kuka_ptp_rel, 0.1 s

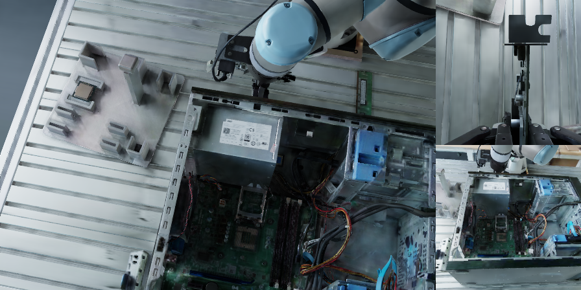R joints 43 -111 152 -122 -108 -136, 174 -109 53, -33 -9 -94, -94 0 33, 18. Camera 667 -99 896, -37 -7 -93, -19 98 0

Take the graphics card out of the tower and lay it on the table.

PTP_REL {A1 0.00, A2 0.18, A3 0.09, A4 -0.26, A5 0.00, A6 0.00}
GRIP(7.8)
